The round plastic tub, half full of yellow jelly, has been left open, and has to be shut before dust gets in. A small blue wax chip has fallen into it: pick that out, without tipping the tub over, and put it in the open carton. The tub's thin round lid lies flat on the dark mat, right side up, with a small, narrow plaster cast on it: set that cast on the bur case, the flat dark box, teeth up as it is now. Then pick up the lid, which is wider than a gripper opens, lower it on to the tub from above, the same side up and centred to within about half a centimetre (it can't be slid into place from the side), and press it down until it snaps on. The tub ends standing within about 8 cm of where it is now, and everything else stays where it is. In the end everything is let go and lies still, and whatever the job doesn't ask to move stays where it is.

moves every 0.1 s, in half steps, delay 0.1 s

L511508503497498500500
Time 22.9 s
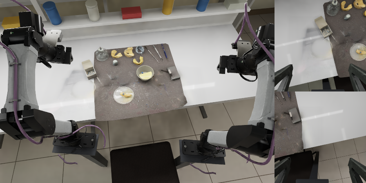C561 R597642354504589546600499492090 L419643368503589546600500493090

L520514507496494498500
L540530515493490498494
L553544522490484498494
L547544525489482500500
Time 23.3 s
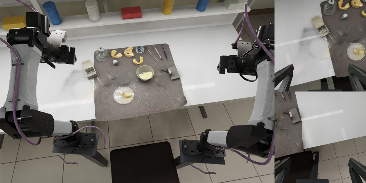C561 R597642354504589546600499492090 L426646368505590543600498493085

L544546527492476500491
L544544530492474500491
L544546527493474501495
L551548532492474500492
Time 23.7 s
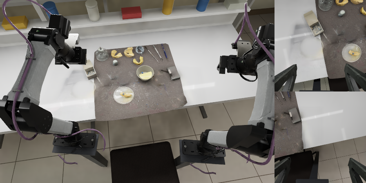C561 R597642354504589545600499492090 L436653372503593538600497499076

L552550531493474498492
L548546529494474500495
L551548529494474500491
L554548529493474498491
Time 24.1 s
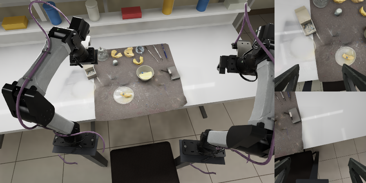C561 R597642354504589545600499492090 L445660375502594534600496506067

L551548529493476498495
L554546529493476498491
L557540532496476498491
L557532532499478499495
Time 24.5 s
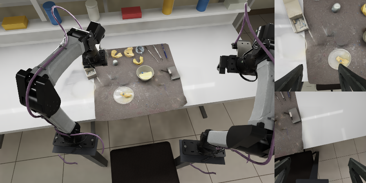C561 R597642354504589545600499492090 L455669378500596527599496514054

L558534534497478497491
L559536535497476497492
L555536534496478498500
L559538532496478498491
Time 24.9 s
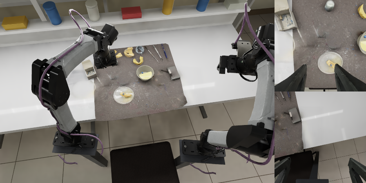C561 R597642354504589545600499492090 L466676383500597523597494522044

L560540529494478497491
L558538528494480497495
L560542527494480497491
L564544525493480495491
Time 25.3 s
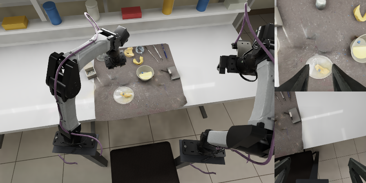C561 R597642354504589545600499492090 L477684388500598520595494531032

L561542522492480494500
L564544523490480495495
L566546521489480494495
L562546517489482494500
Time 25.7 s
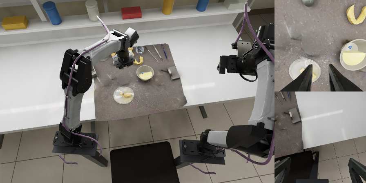C561 R597642354504589545600499492090 L487689393502598518592491537025

L559550511487482495500
L560552510486480497500
L558550510486482497500
L549548504485482498500
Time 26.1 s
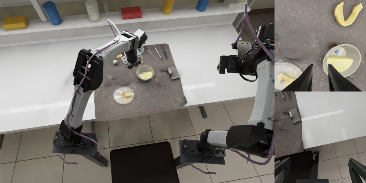C561 R597642354504589545600499492090 L500697398506598517588487545023

L536542497484484501500
L527536494486486502500
L519532491486488502500
L513528488487490504500
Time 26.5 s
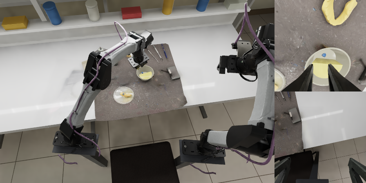C561 R597642354504589545600499492090 L506702401508599515585485550023

L509526486487492504500
L502522485488494505500
L501522483488494505500
L502524485488494505500
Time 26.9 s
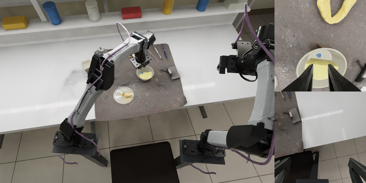C561 R597642354504589545600499492090 L509703401509599513583485553023

L505526487490494504500
L505528487488494505500
L501526486488496505500
L498520486488496505500
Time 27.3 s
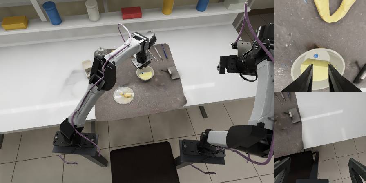C561 R597642354504589545600499492090 L511705402510599513582484555023

L491518481490498507500
L490516480490498507500
L490516480491498508500
L491516481491498508500
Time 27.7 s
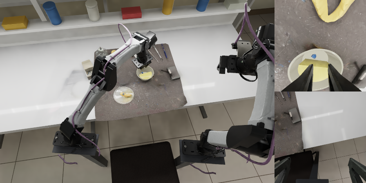C561 R597642354504589545600499492090 L512705402510599512581485556023

L491516484493498507500
L493514490494500505500
L496508496
L496504498
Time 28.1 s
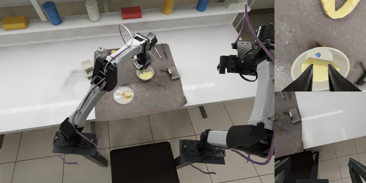C561 R597642354504589545600499492090 L511707400508599508582489557023

hold
L500494503
L501494504
L501494504
L501494504
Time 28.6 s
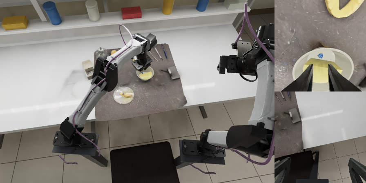C561 R597642354504589545600499492090 L511708400507600507582490557023

hold
hold
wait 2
L500504503500506500500
L498508504500510503500
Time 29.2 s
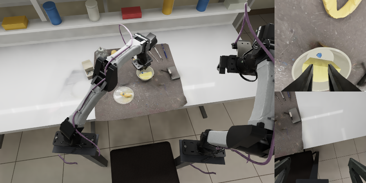C561 R597642354504589545600499492090 L511707400507599508582489557023

L498520507500516503500
L497530506498518504500
L496536501497518506500
L499530501498516504500
